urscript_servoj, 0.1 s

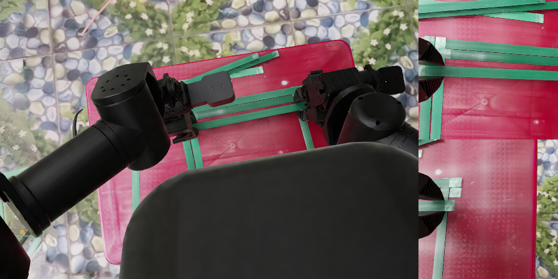R joints -5 -30 37 -92 -133 -29 -54, 366 -223 29, 21 10 -97, -98 2 -21, 14. L joints -38 18 -77 -78 -7 48 -45, 372 6 31, 0 -25 -97, -100 1 0, 14. Camera 97 29 1030, 23 -5 -97, -22 -98 0
servoj([-0.0880, -0.5320, 0.6511, -1.6065, -2.3161, -0.5112, -0.9472]) # right
rq_move(216) # right
servoj([-0.6699, 0.3166, -1.3354, -1.3547, -0.1276, 0.8344, -0.7842]) # left
rq_move(218) # left

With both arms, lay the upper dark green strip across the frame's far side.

servoj([-0.0934, -0.5216, 0.6541, -1.5780, -2.3213, -0.4983, -0.9351]) # right
rq_move(255) # right
servoj([-0.6645, 0.3069, -1.3354, -1.3229, -0.1283, 0.8129, -0.7730]) # left
rq_move(255) # left
